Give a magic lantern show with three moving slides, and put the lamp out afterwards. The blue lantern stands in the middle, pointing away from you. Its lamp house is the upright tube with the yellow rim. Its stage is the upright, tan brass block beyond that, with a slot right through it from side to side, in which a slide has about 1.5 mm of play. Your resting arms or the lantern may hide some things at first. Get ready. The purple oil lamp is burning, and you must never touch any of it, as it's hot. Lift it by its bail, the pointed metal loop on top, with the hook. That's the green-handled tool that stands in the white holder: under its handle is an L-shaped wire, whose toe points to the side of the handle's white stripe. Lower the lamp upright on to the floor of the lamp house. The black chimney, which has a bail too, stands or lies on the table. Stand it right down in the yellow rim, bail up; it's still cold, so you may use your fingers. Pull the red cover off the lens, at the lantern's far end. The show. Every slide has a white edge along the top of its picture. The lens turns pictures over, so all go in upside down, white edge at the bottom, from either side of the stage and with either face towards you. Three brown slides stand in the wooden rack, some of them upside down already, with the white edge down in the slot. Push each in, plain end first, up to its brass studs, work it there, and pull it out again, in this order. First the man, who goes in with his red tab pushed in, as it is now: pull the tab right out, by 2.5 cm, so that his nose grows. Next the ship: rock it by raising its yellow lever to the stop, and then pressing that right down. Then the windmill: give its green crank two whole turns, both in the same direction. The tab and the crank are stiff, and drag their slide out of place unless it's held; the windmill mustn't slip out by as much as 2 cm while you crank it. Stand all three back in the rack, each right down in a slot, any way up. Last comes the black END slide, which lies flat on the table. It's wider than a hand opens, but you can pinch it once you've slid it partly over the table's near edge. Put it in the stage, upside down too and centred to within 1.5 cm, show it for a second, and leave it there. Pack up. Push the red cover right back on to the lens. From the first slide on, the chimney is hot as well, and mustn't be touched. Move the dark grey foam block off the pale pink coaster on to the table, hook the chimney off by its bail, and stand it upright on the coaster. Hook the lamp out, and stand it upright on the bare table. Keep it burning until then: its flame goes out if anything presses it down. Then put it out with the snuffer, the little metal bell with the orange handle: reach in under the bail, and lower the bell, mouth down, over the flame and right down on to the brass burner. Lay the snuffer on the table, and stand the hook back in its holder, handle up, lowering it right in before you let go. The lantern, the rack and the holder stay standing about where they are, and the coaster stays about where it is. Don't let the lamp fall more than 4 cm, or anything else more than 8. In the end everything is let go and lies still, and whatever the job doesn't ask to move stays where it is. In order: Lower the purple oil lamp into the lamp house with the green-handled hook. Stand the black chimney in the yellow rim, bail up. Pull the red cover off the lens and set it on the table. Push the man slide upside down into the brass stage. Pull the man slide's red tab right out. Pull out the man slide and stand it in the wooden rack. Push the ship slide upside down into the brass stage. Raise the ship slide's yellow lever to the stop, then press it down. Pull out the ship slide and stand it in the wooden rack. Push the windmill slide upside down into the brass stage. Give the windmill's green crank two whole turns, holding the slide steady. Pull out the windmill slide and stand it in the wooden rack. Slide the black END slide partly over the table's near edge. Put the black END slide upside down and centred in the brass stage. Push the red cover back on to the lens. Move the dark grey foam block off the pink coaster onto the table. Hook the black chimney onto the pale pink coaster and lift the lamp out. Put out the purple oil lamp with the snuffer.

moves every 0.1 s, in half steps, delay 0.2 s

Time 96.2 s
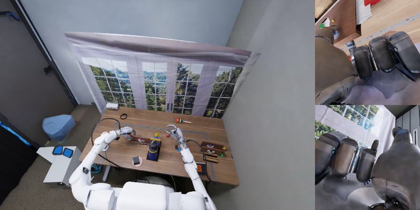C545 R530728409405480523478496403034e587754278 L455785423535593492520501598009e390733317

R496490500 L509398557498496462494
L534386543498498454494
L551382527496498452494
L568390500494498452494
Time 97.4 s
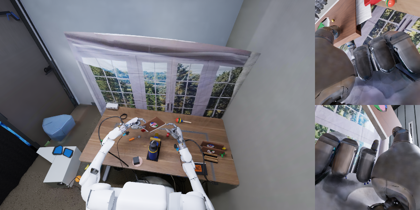C545 R530724410406473522478496402034e585755279 L488734421593532481520501598009e401743317

L535476489492500479494e520516494
L512488499497500488494
L504496500
L496498504
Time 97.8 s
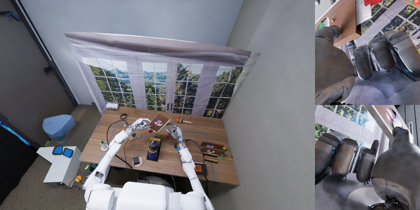C545 R530724410406473522478496402034e585755279 L498726416597511478522505598009e407749314

L495494507
L497494506
L496496504
L496498502
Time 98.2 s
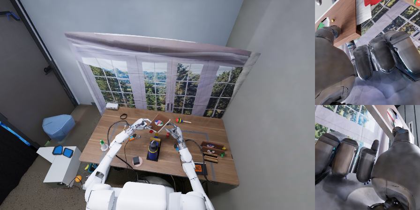C545 R530724410406473522478496402034e585755279 L499726416597510477522505597009e407749314

hold
hold
hold
hold
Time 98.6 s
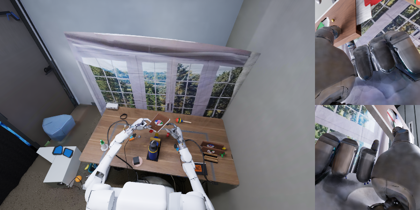C545 R530724410406473522478496402034e585755279 L498726417597510478522504597009e407749315

R484494505498500498500
R473490509496500498500
R466484505496500498500
R474488502
R480490502
R482496504
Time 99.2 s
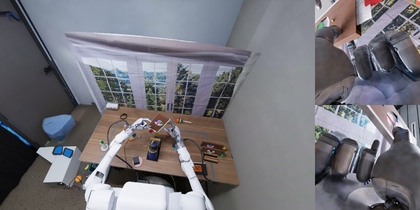C545 R525722411406474523478494403034e584755280 L498726417597510478522504597009e407749315

R484496503
R484496503
R484494503
R484496503
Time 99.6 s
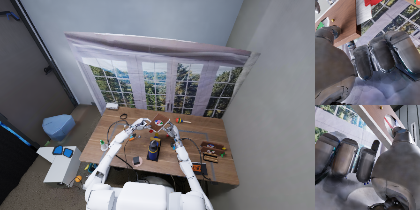C545 R522721412406474523478494403034e583756281 L498726417597510478522504597009e407749315

R490498503498500498465
R496500502498500498465
R500498500500500500491
R502498498500500500493
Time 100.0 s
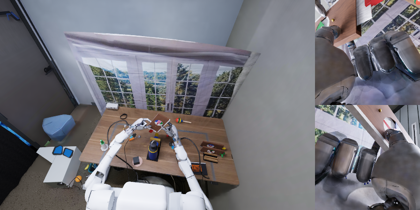C545 R520721412406475523478493403010e582756282 L498726417597510478522504598009e407749315

R502498498500500500493
R502498498502500500493
R502500500
hold
hold
